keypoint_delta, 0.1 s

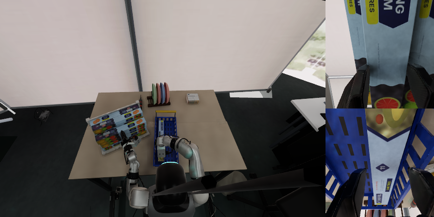R 2 920 421, 0 93 36, -100 0 -1, 48. L -246 842 450, -46 3 89, 1 100 -3, 39. Camera 1020, 1 79 62, 100 -2 0

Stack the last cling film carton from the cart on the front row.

R501500501507499500498501500 L503499501499484500501509499
